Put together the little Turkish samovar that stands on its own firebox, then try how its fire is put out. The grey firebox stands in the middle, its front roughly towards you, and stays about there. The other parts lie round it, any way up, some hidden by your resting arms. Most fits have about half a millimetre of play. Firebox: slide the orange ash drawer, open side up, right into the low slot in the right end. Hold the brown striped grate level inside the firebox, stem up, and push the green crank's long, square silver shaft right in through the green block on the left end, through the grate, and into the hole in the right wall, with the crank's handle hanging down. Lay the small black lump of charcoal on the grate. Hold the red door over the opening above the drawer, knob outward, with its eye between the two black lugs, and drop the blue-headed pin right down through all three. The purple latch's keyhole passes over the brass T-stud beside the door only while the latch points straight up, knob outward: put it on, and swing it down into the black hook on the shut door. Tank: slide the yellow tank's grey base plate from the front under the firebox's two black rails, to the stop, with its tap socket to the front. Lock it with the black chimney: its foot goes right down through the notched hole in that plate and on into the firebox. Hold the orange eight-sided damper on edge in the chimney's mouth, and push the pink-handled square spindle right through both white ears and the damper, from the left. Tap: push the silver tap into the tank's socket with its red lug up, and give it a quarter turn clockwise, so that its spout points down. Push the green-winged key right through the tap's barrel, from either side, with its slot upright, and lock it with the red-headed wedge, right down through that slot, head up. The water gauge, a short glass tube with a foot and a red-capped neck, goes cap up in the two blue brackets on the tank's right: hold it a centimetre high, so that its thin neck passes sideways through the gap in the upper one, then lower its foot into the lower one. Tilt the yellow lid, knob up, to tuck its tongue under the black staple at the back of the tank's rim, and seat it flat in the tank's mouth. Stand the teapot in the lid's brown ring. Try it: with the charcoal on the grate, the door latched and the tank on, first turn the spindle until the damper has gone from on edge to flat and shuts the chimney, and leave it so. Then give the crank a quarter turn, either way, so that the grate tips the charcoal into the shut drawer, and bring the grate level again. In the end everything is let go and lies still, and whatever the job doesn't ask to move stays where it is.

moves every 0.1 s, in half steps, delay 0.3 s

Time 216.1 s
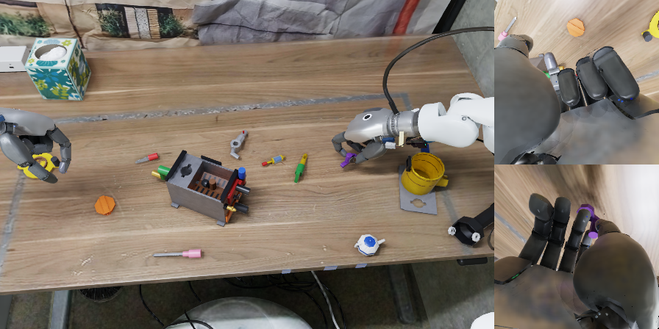C557 R563707386458586471445502584010e601618294 L411666352515588454515544589021e374614261

R494512500
R494504502
R494498504
R494498502
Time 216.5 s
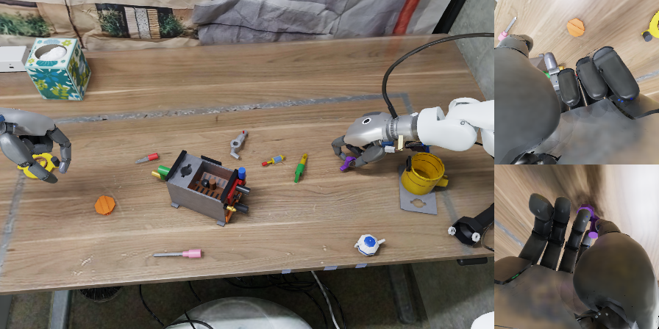C557 R563710385458585470445502583010e600619296 L411666352515588454515544589021e374614261

R494498502
R496500502
hold
hold
hold
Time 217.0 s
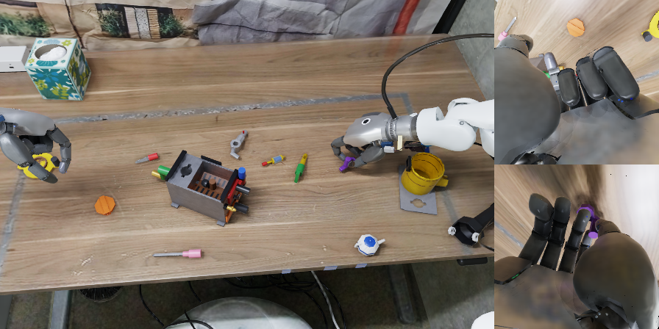C557 R562710385457585470445502583010e599619296 L411666352515588454515544589021e374614261

hold
R498506500
R500512500502498500493
R500516498
R500510498
R498508500
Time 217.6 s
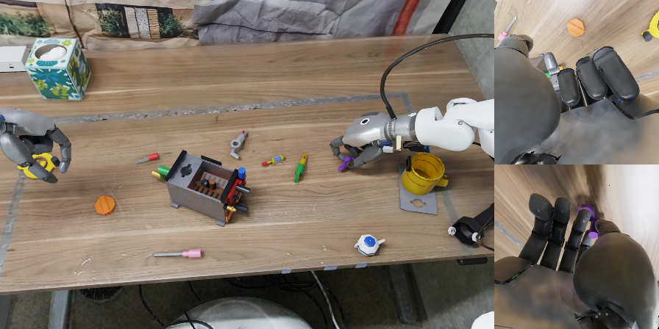C557 R562711386458585470444502583010e599620297 L411666352515588454515544589021e374614261

R500510500
R500508500
hold
hold
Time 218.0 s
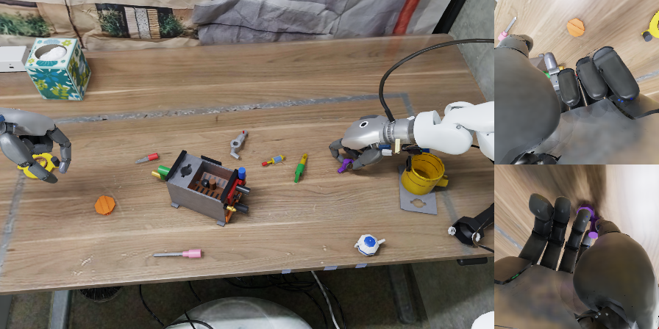C557 R562713386458586470444501583010e598620297 L411666352515588454515544589021e374614261

hold
R500500500500500498522
R500500500500500498522
R502500498500500500514
R506502498
